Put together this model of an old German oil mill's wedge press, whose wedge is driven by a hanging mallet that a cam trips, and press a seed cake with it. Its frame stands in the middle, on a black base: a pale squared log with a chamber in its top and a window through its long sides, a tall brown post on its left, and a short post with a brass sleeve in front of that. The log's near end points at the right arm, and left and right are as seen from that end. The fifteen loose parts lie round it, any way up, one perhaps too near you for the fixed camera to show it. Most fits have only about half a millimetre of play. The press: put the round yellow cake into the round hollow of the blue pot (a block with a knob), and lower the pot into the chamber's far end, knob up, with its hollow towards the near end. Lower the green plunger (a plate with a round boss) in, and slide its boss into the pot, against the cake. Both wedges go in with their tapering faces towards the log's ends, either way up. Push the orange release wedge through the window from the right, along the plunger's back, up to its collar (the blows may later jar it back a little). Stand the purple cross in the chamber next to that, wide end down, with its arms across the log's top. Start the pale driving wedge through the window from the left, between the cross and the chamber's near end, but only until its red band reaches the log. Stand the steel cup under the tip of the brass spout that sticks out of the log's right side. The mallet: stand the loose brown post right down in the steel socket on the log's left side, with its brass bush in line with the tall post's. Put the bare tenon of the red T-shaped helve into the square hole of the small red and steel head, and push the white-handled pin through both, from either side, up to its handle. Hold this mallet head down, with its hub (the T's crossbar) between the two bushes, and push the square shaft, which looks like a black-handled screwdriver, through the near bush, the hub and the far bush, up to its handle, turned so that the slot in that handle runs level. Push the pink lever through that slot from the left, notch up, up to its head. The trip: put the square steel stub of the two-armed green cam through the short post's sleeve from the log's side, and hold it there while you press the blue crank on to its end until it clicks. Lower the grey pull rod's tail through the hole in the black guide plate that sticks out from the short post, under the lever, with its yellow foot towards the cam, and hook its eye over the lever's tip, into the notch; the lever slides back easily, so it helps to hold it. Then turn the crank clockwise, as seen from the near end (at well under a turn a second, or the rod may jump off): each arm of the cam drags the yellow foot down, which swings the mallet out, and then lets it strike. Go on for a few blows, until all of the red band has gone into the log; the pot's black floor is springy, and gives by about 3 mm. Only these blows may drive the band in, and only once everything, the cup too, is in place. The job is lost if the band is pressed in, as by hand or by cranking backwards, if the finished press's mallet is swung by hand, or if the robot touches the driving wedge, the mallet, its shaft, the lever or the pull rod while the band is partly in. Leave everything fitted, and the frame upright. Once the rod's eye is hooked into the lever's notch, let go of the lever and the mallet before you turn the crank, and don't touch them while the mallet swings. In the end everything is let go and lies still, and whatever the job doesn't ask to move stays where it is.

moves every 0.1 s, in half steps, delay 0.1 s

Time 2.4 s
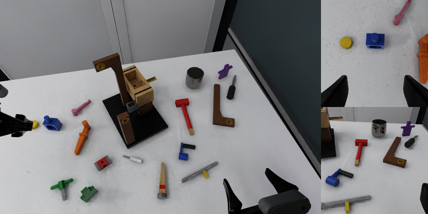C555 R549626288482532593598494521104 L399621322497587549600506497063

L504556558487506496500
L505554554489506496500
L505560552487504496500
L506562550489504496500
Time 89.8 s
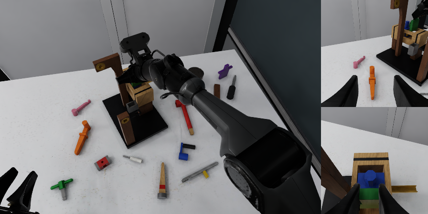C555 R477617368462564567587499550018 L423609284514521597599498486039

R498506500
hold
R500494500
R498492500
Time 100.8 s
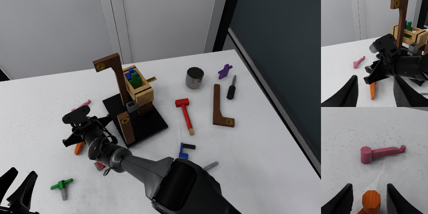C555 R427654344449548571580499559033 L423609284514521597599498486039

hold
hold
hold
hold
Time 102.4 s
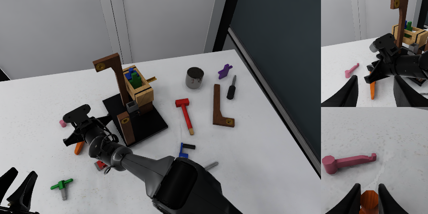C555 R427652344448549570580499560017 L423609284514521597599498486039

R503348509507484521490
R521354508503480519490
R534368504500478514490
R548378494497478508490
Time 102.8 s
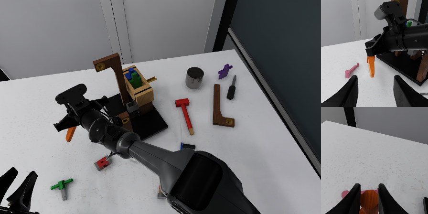C555 R428628346437540567574505567017 L423609284514521597599498486039

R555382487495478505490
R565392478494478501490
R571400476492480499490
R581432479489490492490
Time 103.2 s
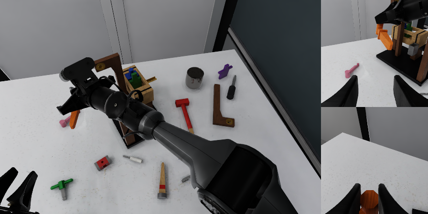C555 R436608345429539558566508575017 L423609284514521597599498486039

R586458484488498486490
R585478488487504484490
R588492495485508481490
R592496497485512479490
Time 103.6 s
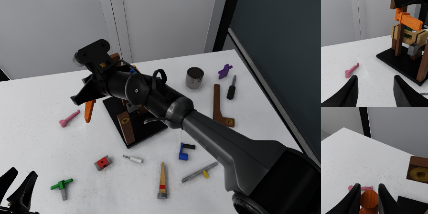C555 R449600343431546555565507576017 L423609284514521597599498486039

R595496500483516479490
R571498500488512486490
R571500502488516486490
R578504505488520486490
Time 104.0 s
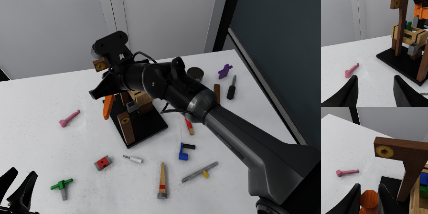C555 R462599343439556556571506571017 L423609284514521597599498486039

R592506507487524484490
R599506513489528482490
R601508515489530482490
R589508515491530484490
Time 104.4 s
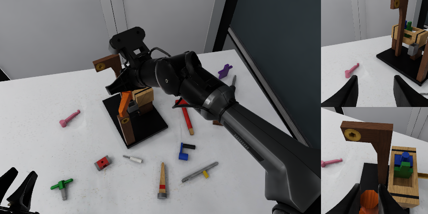C555 R476599345452564560579502561017 L423609284514521597599498486039

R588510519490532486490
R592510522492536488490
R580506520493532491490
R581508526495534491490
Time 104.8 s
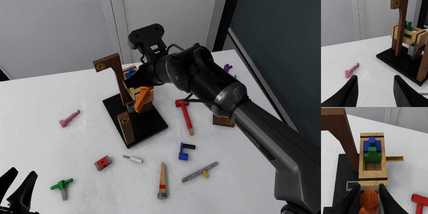C555 R489601349468570563588498547017 L423609284514521597599498486039

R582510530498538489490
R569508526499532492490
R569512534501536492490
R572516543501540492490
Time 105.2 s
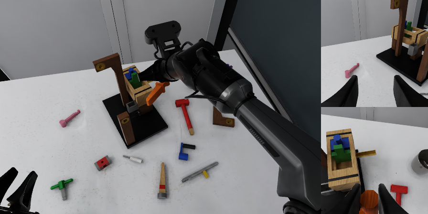C555 R501602354483572568595493531017 L423609284514521597599498486039

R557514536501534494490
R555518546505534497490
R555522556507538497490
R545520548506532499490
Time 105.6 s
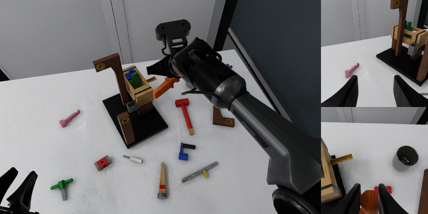C555 R509604361498571571599490513017 L423609284514521597599498486039

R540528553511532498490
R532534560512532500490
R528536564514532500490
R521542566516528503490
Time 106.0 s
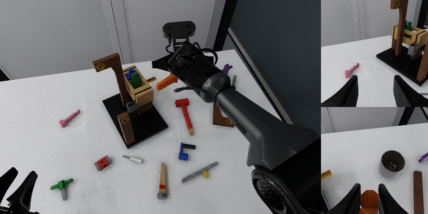C555 R515610370511567573599488495017 L423609284514521597599498486039

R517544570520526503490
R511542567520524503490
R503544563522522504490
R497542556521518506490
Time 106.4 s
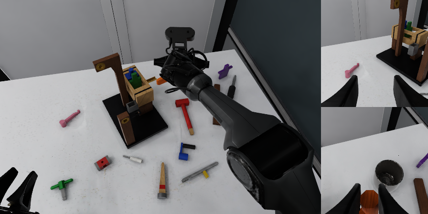C555 R518618381522560577597490480017 L423609284514521597599498486039

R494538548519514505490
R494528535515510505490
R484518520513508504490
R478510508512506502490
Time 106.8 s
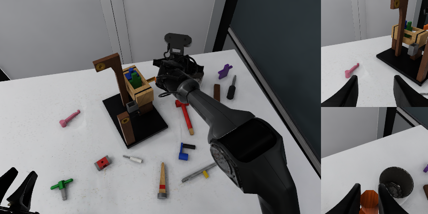C555 R518625389527554580596494471017 L423609284514521597599498486039

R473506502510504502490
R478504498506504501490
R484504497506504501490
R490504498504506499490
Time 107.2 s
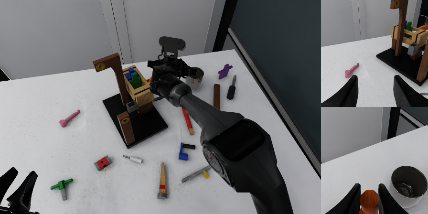C555 R513627389526551582596498471017 L423609284514521597599498486039

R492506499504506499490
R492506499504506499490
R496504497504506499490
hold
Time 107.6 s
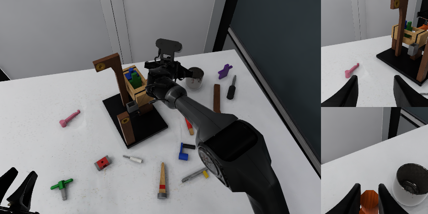C555 R510628389527550583595499470017 L423609284514521597599498486039

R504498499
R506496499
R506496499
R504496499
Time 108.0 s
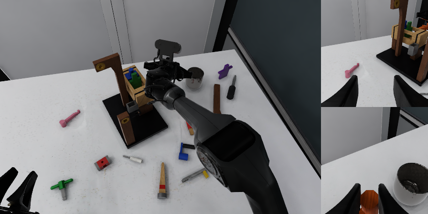C555 R510628389528549583595499469017 L423609284514521597599498486039

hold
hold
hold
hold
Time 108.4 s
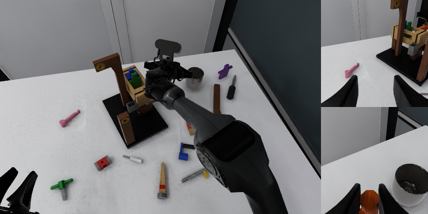C555 R511628389529548583595499468017 L423609284514521597599498486039

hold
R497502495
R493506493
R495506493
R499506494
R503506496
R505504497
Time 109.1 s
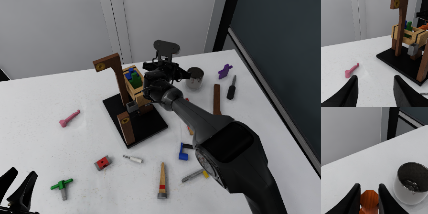C555 R510628389529548583595499468017 L423609284514521597599498486039

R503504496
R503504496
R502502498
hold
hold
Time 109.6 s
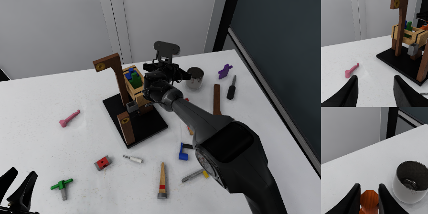C555 R510629388529548583595498468017 L423609284514521597599498486039

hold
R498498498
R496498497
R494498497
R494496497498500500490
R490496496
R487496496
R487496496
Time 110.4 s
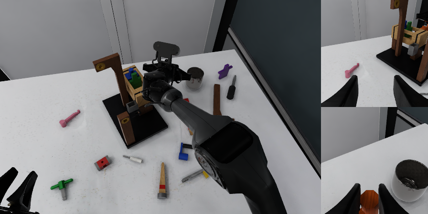C555 R510629388530549582594498467017 L423609284514521597599498486039

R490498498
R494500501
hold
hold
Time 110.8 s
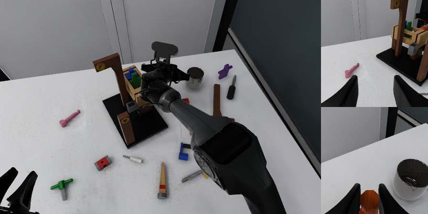C555 R509629387530549582594498467017 L423609284514521597599498486039

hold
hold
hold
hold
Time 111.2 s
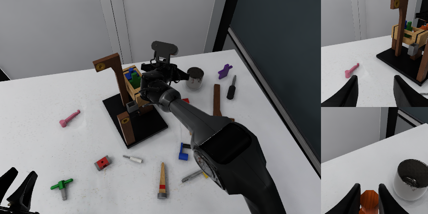C555 R508628387530549582594498467017 L423609284514521597599498486039

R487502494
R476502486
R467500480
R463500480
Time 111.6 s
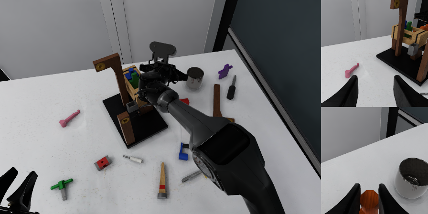C555 R506628386529549582595498468017 L423609284514521597599498486039

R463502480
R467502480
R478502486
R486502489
